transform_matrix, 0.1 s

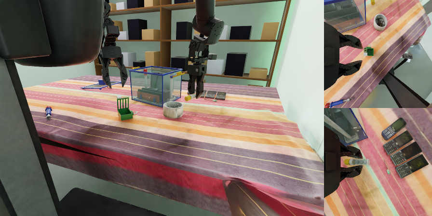R 495 -321 46, 0 0 -100, -56 -83 0, 26. L 256 -9 135, -25 -25 -94, -69 72 0, 46. Camera -361 -415 321, 88 28 -38, 31 -95 0
right matrix: 0.827 -0.563 0.005 0.495 -0.563 -0.827 -0.003 -0.321 0.005 0.000 -1.000 0.046; gripper: 0.026
left matrix: -0.676 -0.692 -0.252 0.256 -0.647 0.722 -0.247 -0.009 0.353 -0.004 -0.936 0.135; gripper: 0.046

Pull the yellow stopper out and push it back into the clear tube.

right matrix: 0.825 -0.565 0.002 0.494 -0.565 -0.825 -0.003 -0.321 0.003 0.001 -1.000 0.051; gripper: 0.000
left matrix: -0.676 -0.693 -0.251 0.256 -0.647 0.721 -0.246 -0.009 0.352 -0.004 -0.936 0.135
